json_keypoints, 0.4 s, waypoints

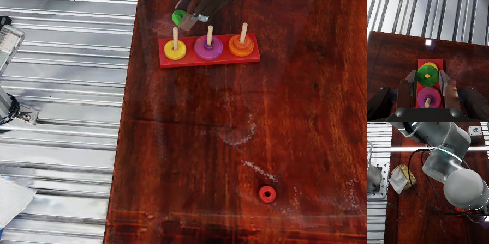R 624 -163 102, 46 14 -88, 19 -98 -6, 35. Camera 595 264 557, 3 -45 -89, -100 -8 1
{"arm": {"points": [569.0, -180.4, 207.3, 618.6, -136.2, 103.7, 629.0, -189.9, 100.2]}}

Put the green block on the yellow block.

{"arm": {"points": [571.2, -180.4, 199.4, 623.9, -153.1, 94.6, 627.6, -172.7, 93.2]}}
